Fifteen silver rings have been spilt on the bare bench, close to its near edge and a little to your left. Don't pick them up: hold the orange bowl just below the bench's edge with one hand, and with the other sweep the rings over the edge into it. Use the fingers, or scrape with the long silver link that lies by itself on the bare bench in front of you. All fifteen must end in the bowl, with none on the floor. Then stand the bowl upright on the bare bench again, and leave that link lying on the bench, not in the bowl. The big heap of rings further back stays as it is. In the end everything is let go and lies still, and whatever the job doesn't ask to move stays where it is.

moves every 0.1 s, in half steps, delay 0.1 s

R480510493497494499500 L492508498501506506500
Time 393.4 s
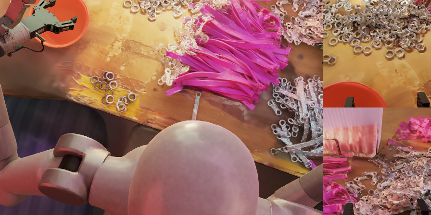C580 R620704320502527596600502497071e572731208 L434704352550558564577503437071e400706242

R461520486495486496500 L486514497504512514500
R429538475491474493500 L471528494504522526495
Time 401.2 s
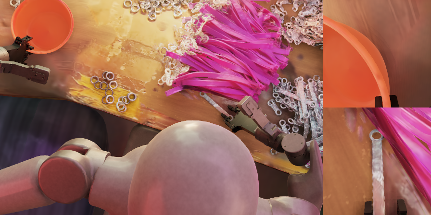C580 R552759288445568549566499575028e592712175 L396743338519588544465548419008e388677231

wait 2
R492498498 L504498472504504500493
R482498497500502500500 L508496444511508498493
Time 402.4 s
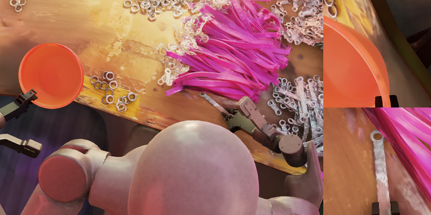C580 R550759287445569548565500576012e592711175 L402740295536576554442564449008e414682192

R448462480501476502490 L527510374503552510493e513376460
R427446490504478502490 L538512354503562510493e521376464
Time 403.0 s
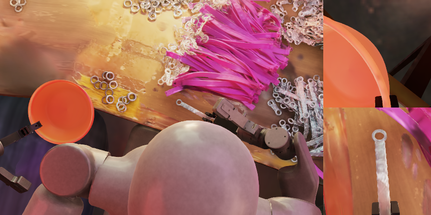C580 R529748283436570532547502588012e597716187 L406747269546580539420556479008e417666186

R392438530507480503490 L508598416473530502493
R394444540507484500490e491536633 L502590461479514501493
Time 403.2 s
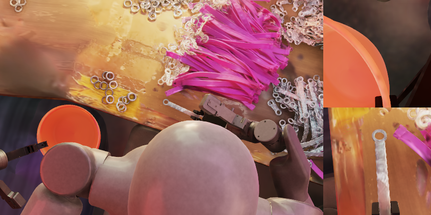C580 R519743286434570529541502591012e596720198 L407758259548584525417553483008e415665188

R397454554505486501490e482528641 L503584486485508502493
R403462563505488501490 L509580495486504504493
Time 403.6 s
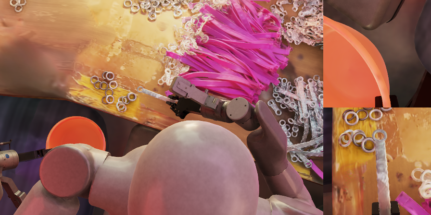C580 R500737298432569525535501594012e589725224 L408774257546588514415548480008e409672193

R409474571504492502490 L521538543e467524538
R408474569504492502490 L523512558
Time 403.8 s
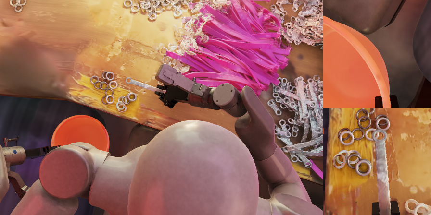C580 R491735305431569524533501594012e583725234 L409778260546588511415548478008e407676196

R425476559503492501490e454480586 L527500572
R441478545503494501490e467478569 L529496576
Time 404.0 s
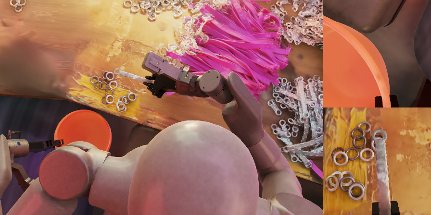C580 R484734311431569522531501595012e578724243 L412779267546588511415547478008e405680199

R468484524 L525496573e476522538
R483488503 L525496569e471512541
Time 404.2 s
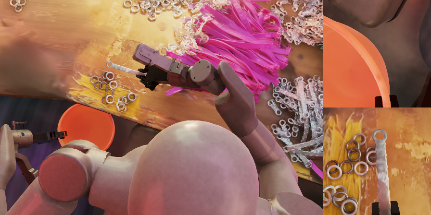C580 R480733315431569522531500595012e576722247 L414778274547587512415548478008e404683203

R493492497 L512500535
R493492497 L507500512
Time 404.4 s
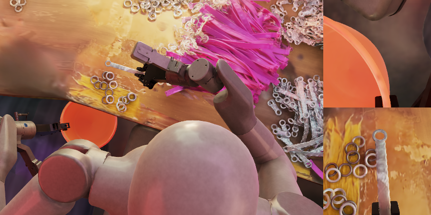C580 R480733315431569522531500595012e575722247 L416778279547588511415548479008e402684205

R493490497
R493492497
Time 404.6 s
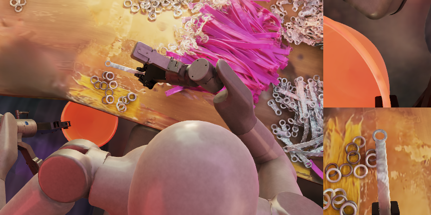C580 R480733315431569522530500595012e575722248 L416778279547588511415548479008e402684206

R496494498
R496496498
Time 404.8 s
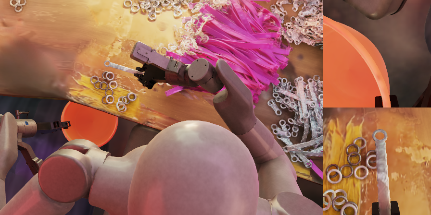C580 R480733314431569522530500595012e575722248 L416778279547588511415548479008e402684206

hold
hold
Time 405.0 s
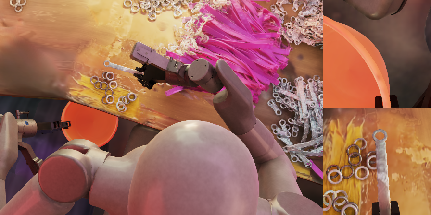C580 R479732314430568522530500595012e575722248 L416778279547588511415548479008e402684206

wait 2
R483518510 L513500499500502500493
R467534522 L528500497500504500493
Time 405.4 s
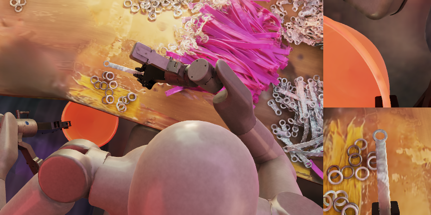C580 R478733315430568523530499595012e573722248 L416778279547588511415548479008e402684206

R449558531 L524500497e489478502
R436570538 L511498498e480466510
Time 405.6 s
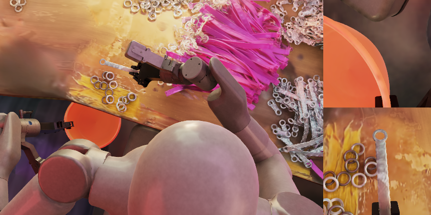C580 R473738319430568523530498595012e569723249 L420778279548587512415549480008e401683206

R434574537497502499490 L498502492
R436572538 L500500496
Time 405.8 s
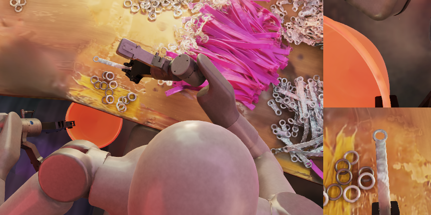C580 R466745323430568523530499595012e563723249 L419778279547588510415548480008e400681207

R456564524e470492516 Le486476508
R477556512e492492514 Le483470510
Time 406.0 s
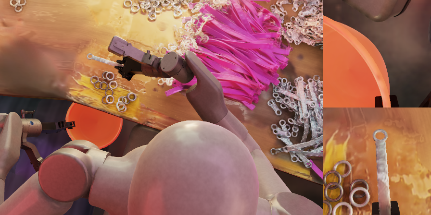C580 R460751325430567523530500595012e559722251 L420778279547587511415549480008e399679207

R497550507498502497490 L499502494
R503548501
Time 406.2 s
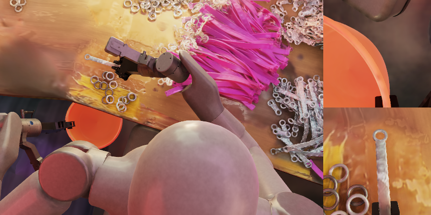C580 R460755327431568523531499595012e558722251 L419778278547588510414548481008e398678208

R501534497
R502526499e513494511 Le487478510
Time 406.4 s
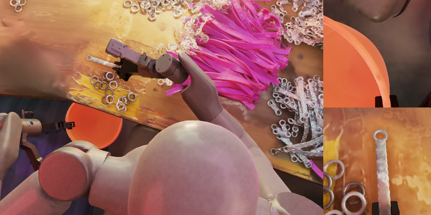C580 R460759326431568523531500595012e559722251 L420778278547588510415548480008e397677208

R502514499e515492514 Le487478510
R509512504 L499502494
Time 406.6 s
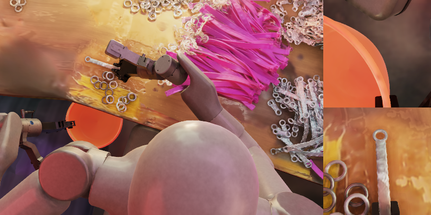C580 R459759326430568523531500595012e559722252 L419778278547588510415548480008e397676209

R507508503
R508508502
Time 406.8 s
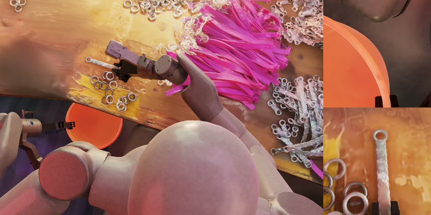C580 R459759326430568523531500595012e560721252 L420778278547588510414548481008e397676209

R508508502
R507508503
